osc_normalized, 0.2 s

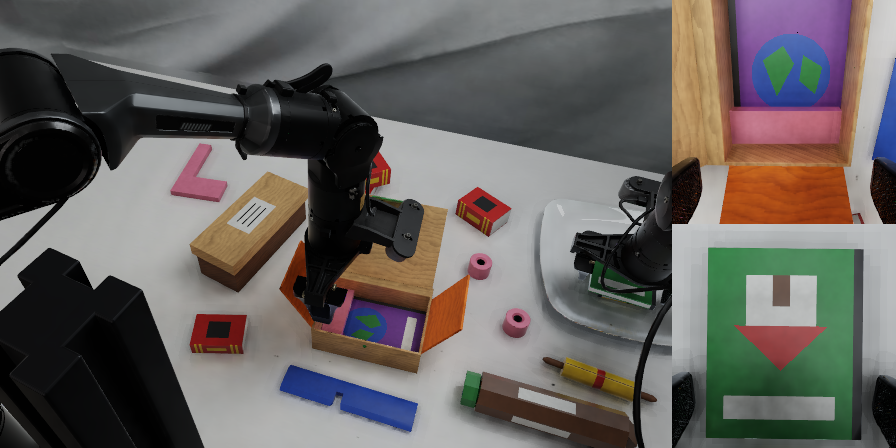R 463 -291 33, 34 -2 -94, -8 -100 0, 95. L 300 54 83, -1 2 -100, -100 -7 1, 90. Camera -100 -86 616, 66 23 -72, 32 -95 0

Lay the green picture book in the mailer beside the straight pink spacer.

[0.003, 0.001, -0.001, 0.002, 0.002, -0.008, -0.37, 0.000, 0.000, 0.000, 0.000, 0.000, 0.000, -0.82]
